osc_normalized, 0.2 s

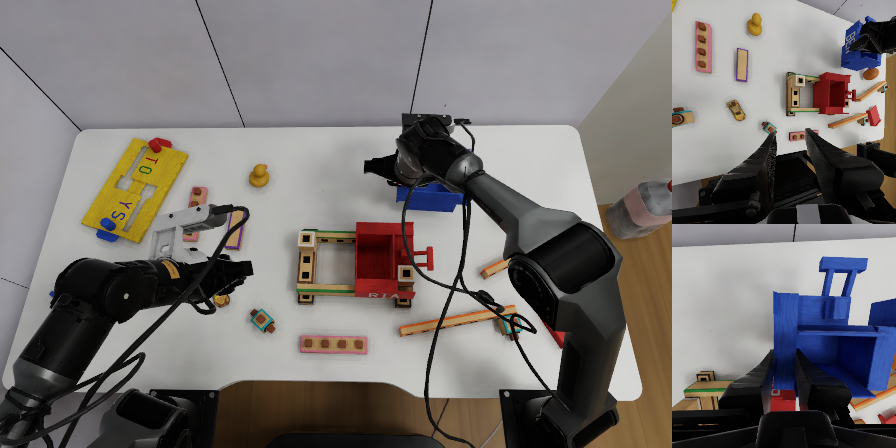R 429 -100 113, 27 -1 -96, -9 -100 -1, 26. L 201 196 231, 33 -32 -89, 7 -93 36, 38. Camera 12 8 854, 40 3 -92, 0 -100 -4

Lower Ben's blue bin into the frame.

[-0.061, 0.127, 0.106, 0.003, -0.033, 0.217, 1.00, 0.030, -0.022, -0.059, -0.020, -0.023, -0.176, 0.24]
